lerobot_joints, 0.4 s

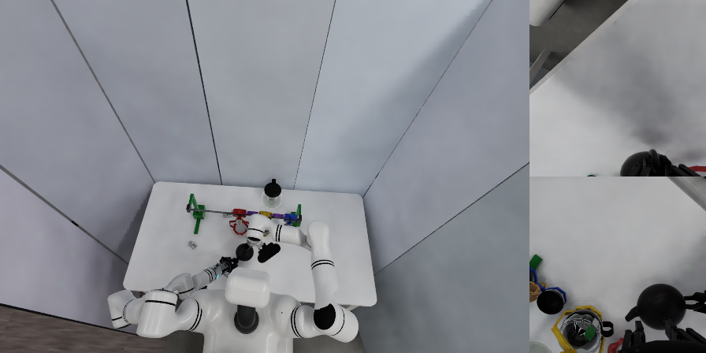R joints 83 104 -142 -74 68 75 -137, 335 18 152, 17 8 -98, -63 77 -5, 30. L joints -1 -92 149 106 5 -30 143, 280 91 69, 53 -44 -72, 64 77 0, 8. Camera -103 -35 1409, 54 1 -84, 6 -100 3
{"right_j1.pos": 82.7, "right_j2.pos": 103.6, "right_j3.pos": -141.6, "right_j4.pos": -74.2, "right_j5.pos": 67.8, "right_j6.pos": 75.1, "right_j7.pos": -136.8, "right_grip.pos": 51, "left_j1.pos": -0.8, "left_j2.pos": -92.0, "left_j3.pos": 148.7, "left_j4.pos": 106.2, "left_j5.pos": 5.0, "left_j6.pos": -30.2, "left_j7.pos": 142.8, "left_grip.pos": 14}

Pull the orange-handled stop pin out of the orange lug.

{"right_j1.pos": 87.5, "right_j2.pos": 100.3, "right_j3.pos": -137.6, "right_j4.pos": -75.6, "right_j5.pos": 67.5, "right_j6.pos": 82.6, "right_j7.pos": -119.2, "right_grip.pos": 51, "left_j1.pos": 4.3, "left_j2.pos": -101.2, "left_j3.pos": 144.4, "left_j4.pos": 112.2, "left_j5.pos": 12.8, "left_j6.pos": -46.1, "left_j7.pos": 137.9, "left_grip.pos": 0}
